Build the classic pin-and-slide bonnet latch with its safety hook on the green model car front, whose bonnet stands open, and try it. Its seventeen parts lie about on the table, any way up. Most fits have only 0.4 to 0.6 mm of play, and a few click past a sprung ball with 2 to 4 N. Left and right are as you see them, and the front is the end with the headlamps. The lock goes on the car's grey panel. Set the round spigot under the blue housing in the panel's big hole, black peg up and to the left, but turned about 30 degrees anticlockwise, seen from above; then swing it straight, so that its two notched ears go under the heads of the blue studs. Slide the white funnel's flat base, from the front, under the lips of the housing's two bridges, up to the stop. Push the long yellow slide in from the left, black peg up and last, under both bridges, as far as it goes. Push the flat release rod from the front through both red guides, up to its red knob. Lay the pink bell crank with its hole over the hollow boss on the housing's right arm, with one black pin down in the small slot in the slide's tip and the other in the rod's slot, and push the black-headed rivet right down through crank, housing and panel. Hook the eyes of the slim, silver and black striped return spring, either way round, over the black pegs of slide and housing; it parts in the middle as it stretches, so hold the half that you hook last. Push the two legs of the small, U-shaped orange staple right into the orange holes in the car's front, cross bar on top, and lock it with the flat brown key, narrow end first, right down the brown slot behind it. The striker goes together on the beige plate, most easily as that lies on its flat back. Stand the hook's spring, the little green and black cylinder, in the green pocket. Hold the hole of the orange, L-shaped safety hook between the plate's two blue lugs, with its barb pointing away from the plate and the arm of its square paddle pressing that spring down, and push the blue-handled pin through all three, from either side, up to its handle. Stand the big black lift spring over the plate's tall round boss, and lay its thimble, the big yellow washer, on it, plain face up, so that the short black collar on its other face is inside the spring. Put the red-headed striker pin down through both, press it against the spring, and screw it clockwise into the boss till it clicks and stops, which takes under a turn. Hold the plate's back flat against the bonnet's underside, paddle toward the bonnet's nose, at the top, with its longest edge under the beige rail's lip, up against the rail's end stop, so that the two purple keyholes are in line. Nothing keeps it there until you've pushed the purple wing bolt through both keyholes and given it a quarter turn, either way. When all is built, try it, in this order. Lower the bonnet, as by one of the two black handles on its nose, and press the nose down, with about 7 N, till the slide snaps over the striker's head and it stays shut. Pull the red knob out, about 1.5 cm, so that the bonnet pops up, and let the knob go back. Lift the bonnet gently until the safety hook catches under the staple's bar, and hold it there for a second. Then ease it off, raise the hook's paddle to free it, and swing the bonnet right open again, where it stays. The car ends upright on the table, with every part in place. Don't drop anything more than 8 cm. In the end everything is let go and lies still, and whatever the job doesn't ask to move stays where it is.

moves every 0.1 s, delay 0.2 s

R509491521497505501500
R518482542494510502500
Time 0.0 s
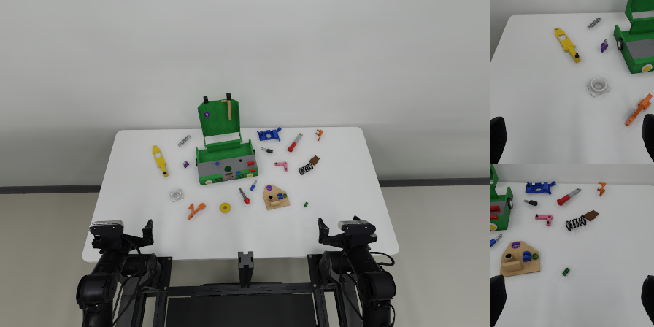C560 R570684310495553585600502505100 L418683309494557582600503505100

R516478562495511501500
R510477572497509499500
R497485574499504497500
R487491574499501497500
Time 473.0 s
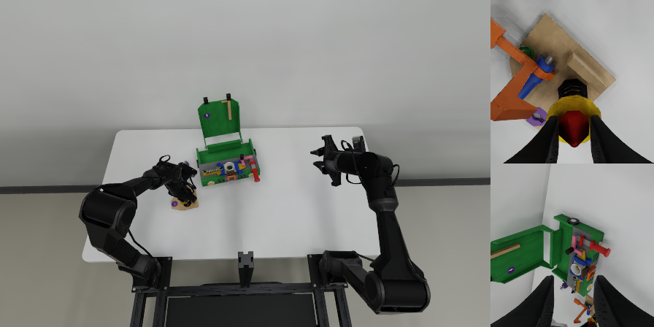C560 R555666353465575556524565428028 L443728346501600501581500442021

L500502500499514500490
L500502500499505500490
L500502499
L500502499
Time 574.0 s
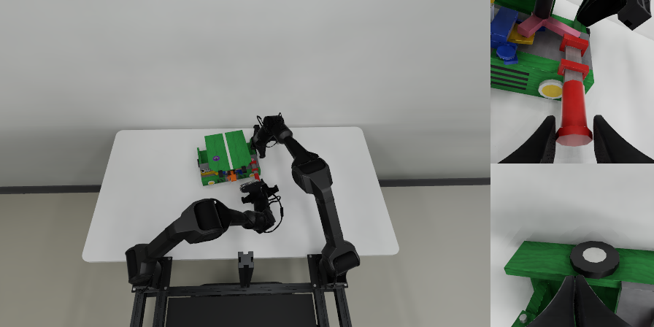C560 R511734407470594514514519403000 L516732366498547588592466520025

R502508496 L502504494
R502508496 L501503494
R502508496 L499503494
R502508496 L501503494
R502508496 L504502495
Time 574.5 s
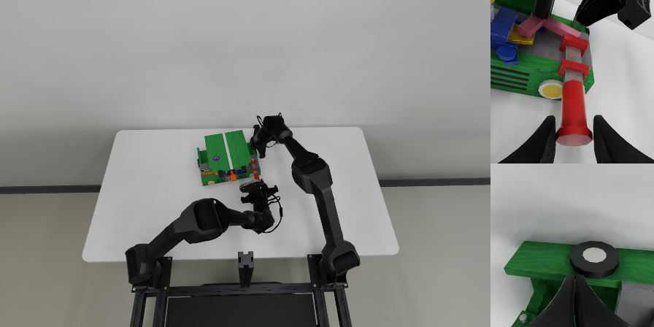C560 R511734407470594514514519403000 L515732366499547588592465519025

R502508496 L505502495
R502508496 L506501495
R502508496 L506501495
R502508496 L506501495
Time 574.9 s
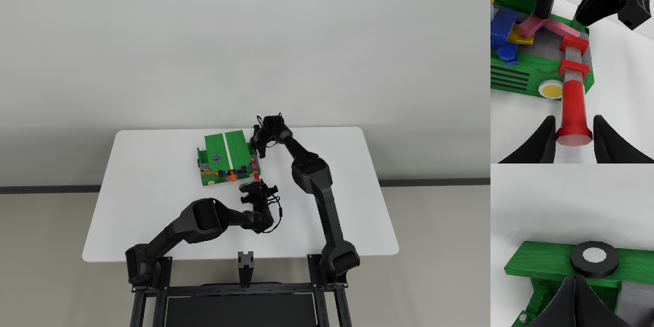C560 R511734407470594514514519403000 L515732366500547588592465519025

R502508496 L506502495
R502508496 L505502495
R502508496 L505501495
R502508496 L505502495
R502508496 L505502495
R502508496 L505502495
R502508496 L505502495
R502508496 L505502495
R502508496 L505502495
R502508496 L505502495
R502508496 L505502495
R502508496 L507502495
R502508496 L509502495
R502508496 L510501496
R502508496 L511502496
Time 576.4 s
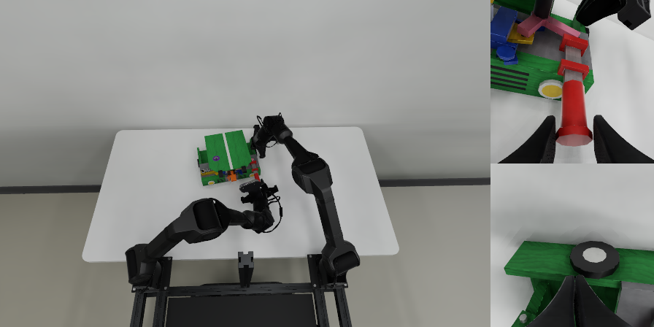C560 R511734407470594514514519403000 L515732366499547588592465519025

R502508496 L510502495
R502508496 L509502495
R502508496 L507502495
R502508496 L506502495
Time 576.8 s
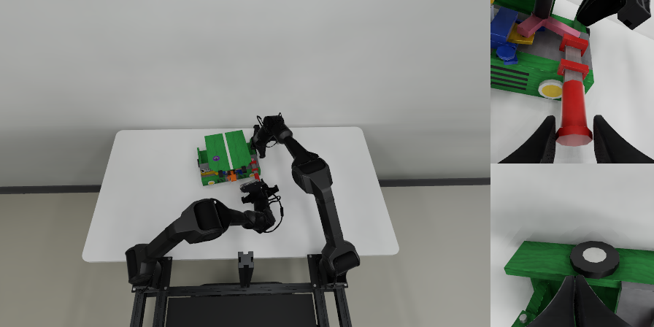C560 R511734407470594514514519403000 L516732366498547588592466520025

R502508496 L504502494
R502508496 L503502494
R502508496 L502502494
R502508496 L500502494
R502508496 L500502493
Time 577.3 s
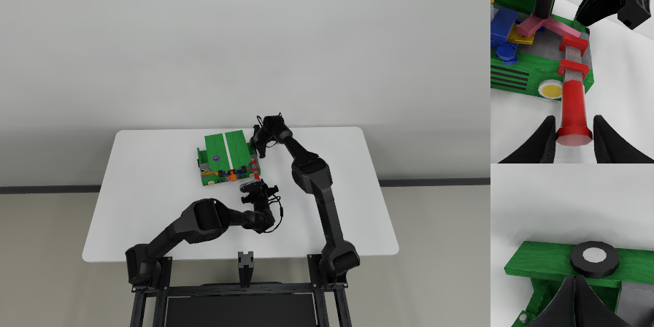C560 R511734407470594514514519403000 L516732366499547588592465520025

R502508496 L500502493
R502508496 L502502494
R502508496 L503501494
R502508496 L505501494
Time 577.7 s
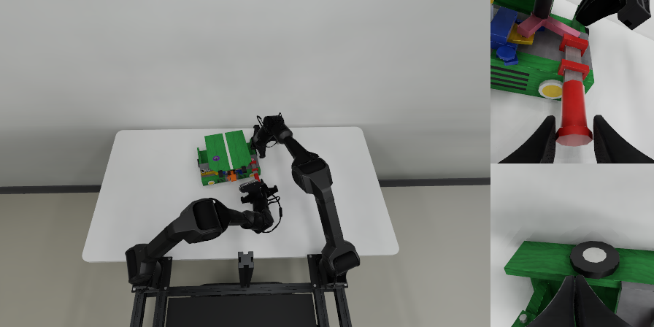C560 R511734407470594514514519403000 L515732366500547588592465519025

R502508496 L506502495
R502508496 L506502495
R502508496 L506501495
R502508496 L506502494
R502508496 L505502494
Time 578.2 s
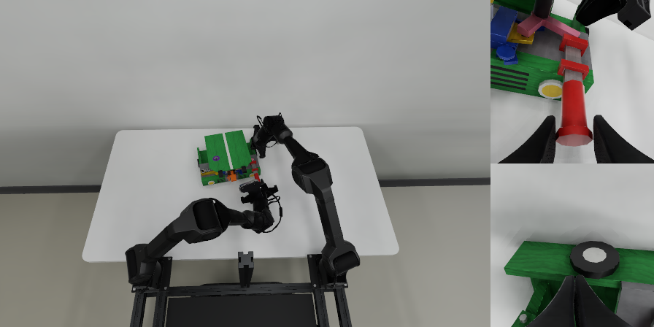C560 R511734407470594514514519403000 L515732366500547588592465519025

R502508496 L505502495
R502508496 L505502495
R502508496 L505502494
R502508496 L505502494
R502508496 L505502495
R502508496 L505502495
R502508496 L505502494
R502508496 L505502494
R502508496 L505502494
R502508496 L503501498500500501490
R502508496 L501501501501499501490
R502508496 L499500503
R502508496 L497499506502498501490
R502508496 L497500506502498501514
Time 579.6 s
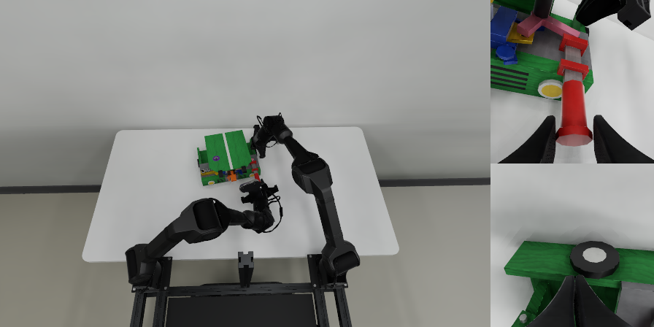C560 R511734407470594514514519403000 L516732366499547588592465519025

R502508496 L497499505502499501513
R502508496 L497499505502499501510
R502508496 L488496514504495502500
R502508496 L479494521505491502500
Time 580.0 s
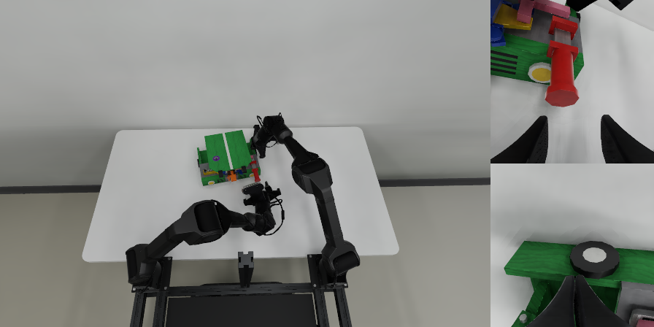C560 R511734407470594514514519403000 L520734362505550587592464515036

R502508496 L478494523505491502500
R502508496 L481491515504492502500
R502508496 L485489505503494501500
R502508496 L492488493502497501500
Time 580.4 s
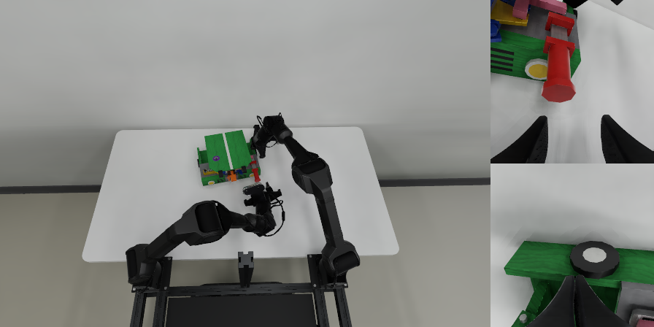C560 R511734407470594514514519403000 L519734364503549587592465516037

R502508496 L495486483
R502504495 L502475476500504498500
R502500493 L507464473498510495500
R502496492 L513451468496518491500
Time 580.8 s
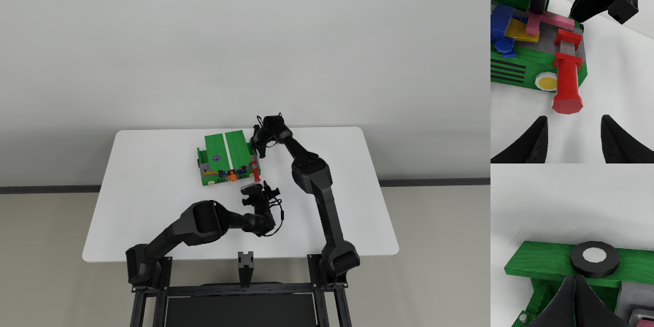C560 R511734407470594514514519403000 L517730362501547588592465517037

R503493491 L518443464495525489500
R502488492 L515442457495530489500
R502483492 L511443452495532490500
R502476492 L502449445495533491500
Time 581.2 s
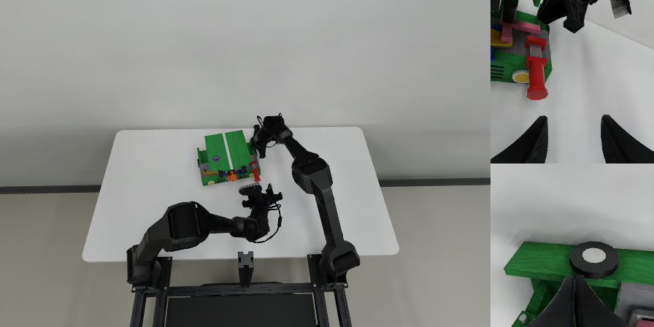C560 R511734407470594514513519403000 L521714351524549584590456500037

R502469492 L496454441495533492500
R503458486502493497500 L486460438496533493500
R503447483507487495500 L479464437497533494500
R503437475513478493514 L468467442498534495500
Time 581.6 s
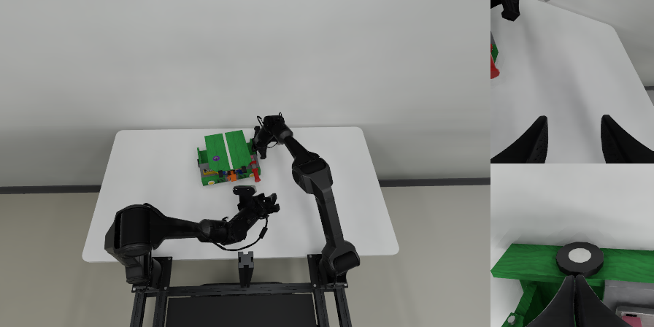C560 R512734403472596509514513402000 L522696334557549566579446472037

R504434466515472491506 L460468446498534496500
R503435461516468489500 L451470469501529500500
R503436461517467489500 L444472492504523504500
R501440464518467489508 L444477518507512508500
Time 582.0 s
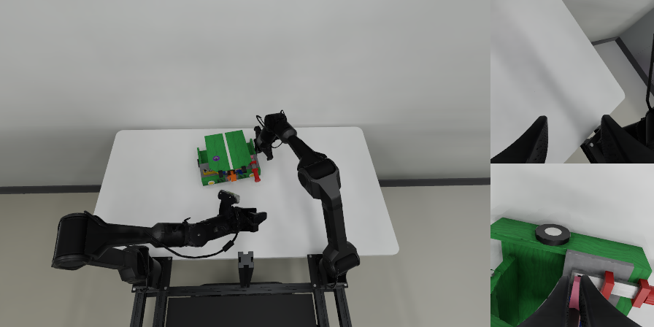C560 R516721394479597509537517409005 L511684315581546537559440446037

R499445466518466489508 L446484535506503512500
R494452468518466489509 L448487546505495514500
R491458469518466490506 L450484550504491512500
R486464472517466490508 L448485549503488512500
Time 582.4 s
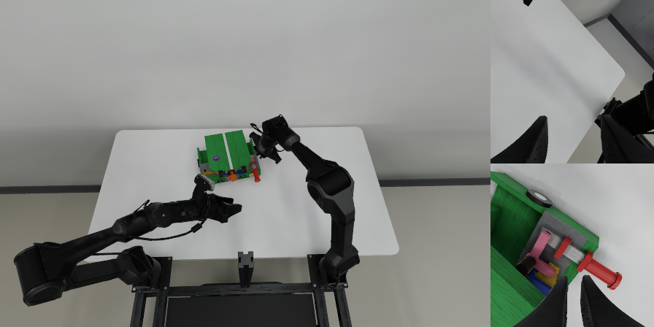C560 R517708381488598515570520432010 L493676322581551530557448436037

R483469475517466490506 L446486547502486512500
R478475477517466490508 L442488542500485513500
R475479479517467491506 L439490539499484513500
R473482480517467492500 L435492532496484513500
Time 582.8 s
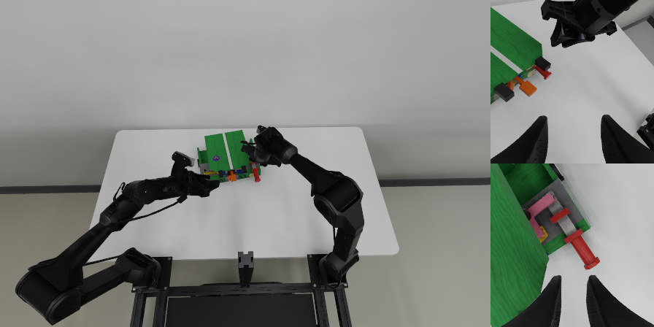C560 R513703370493597524593515466019 L475671339567560543572460443037

R473482481517468492500 L432493527495483513500
R476486488515473494500 L432494518494483512500
R479491494513478496500 L432494513493482511500
R480488497509485502500 L456497506495488507500
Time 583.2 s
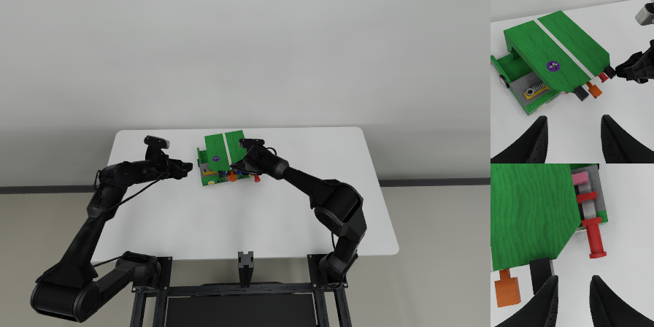C560 R507705363497594534600503502022 L453668350547570553587472460037

R480484498507491505500 L479499502497494503500
R480482499506494507500 L496500501
R480481498505495508500 L500500501
R479481498505495508500
